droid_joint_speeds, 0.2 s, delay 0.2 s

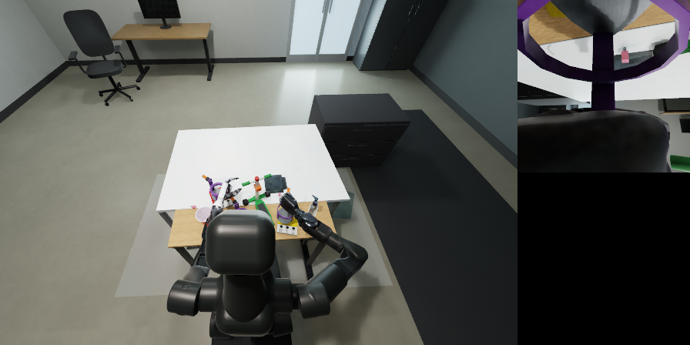R joints -43 -51 54 -10 -106 -1 6, 535 -188 147, 80 -12 -58, 16 99 0, 20, tips -54 94 165, -58 134 178, -50 91 113, -69 94 108, -86 95 101. L joints -32 10 -5 0 11 9 1, 554 88 227, 39 -90 -18, 83 26 49, 52, tips -5 111 153, -4 183 159, 16 107 102, 27 112 103, 43 113 105. Camera -95 -35 1141, 63 1 -78, 2 -100 0

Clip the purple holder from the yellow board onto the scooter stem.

[-0.21, 0.06, 0.11, 0.13, 0.08, -0.14, -0.62, 1.00, 0.000, 0.000, 0.000, 0.000, 0.000, 0.000, 0.000, 0.000, 0.000, 0.000, 0.000, 0.000, 0.000, 0.000, 0.000, -0.07, -0.11, -0.07, 0.12, 0.09, -0.02, 0.09, 0.42, 0.000, 0.000, 0.000, 0.000, 0.000, 0.000, 0.000, 0.000, 0.000, 0.000, 0.000, 0.000, 0.000, 0.000, 0.000]
